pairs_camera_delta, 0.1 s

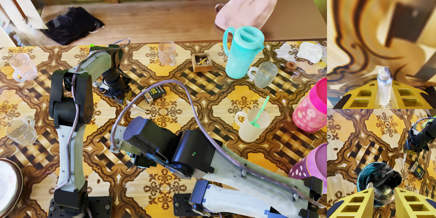R -70 86 670, -48 -5 88, 25 -96 9, 24. L -154 -34 1001, 23 59 77, 47 -76 44, 11. Camera 878, -1 -49 -87

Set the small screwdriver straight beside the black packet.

R: position x=+3 y=-2 z=-7 rotation rx=+0.2 ry=-0.1 rz=+0.0 grip=+1 | L: position x=+0 y=-5 z=-4 rotation rx=+1.2 ry=+0.2 rz=-0.1 grip=-11
